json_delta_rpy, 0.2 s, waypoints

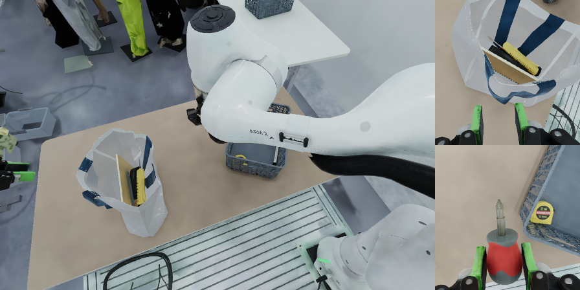R 486 -91 275, 19 -3 -98, -16 -99 0, 33. L 467 381 339, 17 -57 -81, -85 -51 17, 33. Camera 133 20 774, 48 -17 -86, -35 -94 -1

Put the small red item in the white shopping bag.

{"right": {"position": {"x": -3.3, "y": 25.5, "z": 5.7}, "rotation": {"roll": -0.4, "pitch": -1.1, "yaw": 0.5}, "grip": 0.00}, "left": {"position": {"x": 0.0, "y": -0.1, "z": 0.1}}}
